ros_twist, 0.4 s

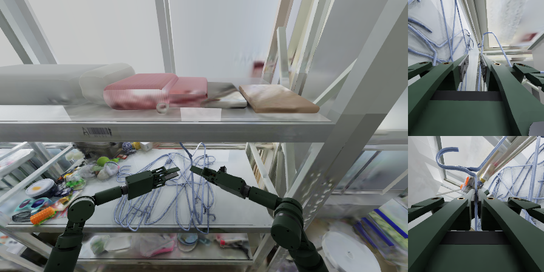R 508 37 188, 58 80 -18, 28 -40 -87, 4. L 570 135 105, 62 -74 -26, 9 -26 96, 25. Base. Camera 107 0 622, 83 0 -55, 0 -100 0

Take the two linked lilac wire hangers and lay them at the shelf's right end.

right_twist: {linear: {x: 0.039, y: -0.157, z: -0.122}, angular: {x: -1.16, y: 0.05, z: -0.02}}
right_gripper: {position: 0.000}
left_twist: {linear: {x: 0.067, y: 0.007, z: -0.044}, angular: {x: 1.11, y: 0.33, z: 0.36}}
left_gripper: {position: 0.026}
cmd_vel: {linear: {x: 0.000, y: 0.000}, angular: {z: 0.002}}
